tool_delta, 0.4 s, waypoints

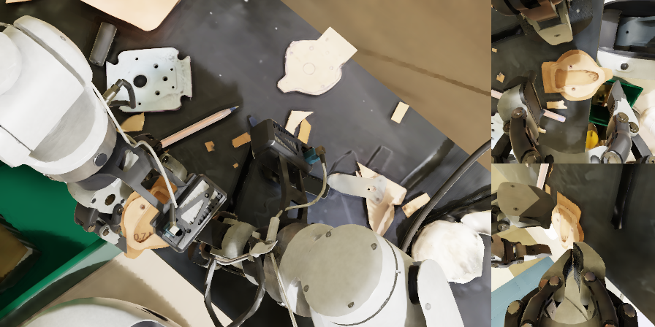R -53 734 78, -64 72 27, 66 70 -28, 0. L -107 740 102, 30 92 -26, -60 -3 -80, 80. Camera 774, 0 98 20, 100 0 0

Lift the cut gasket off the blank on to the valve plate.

R501509532500497499500 L498503520500499498498
